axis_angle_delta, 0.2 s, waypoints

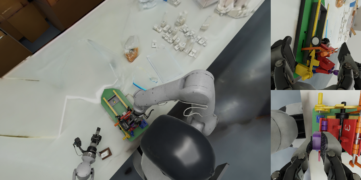R 263 7 216, -17 53 -83, 96 -11 -27, 14. L 405 198 177, 49 -73 -49, 13 -49 86, 79. Camera 209 44 1186, 20 -22 -95, -74 -68 0

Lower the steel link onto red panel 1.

right position: 0.4 -0.2 -0.4; rotation: 0.06 1.00 0.01 2.6; gripper: 0.0
left position: 0.0 0.0 0.1; rotation: -0.82 0.54 0.18 0.3; gripper: 8.0
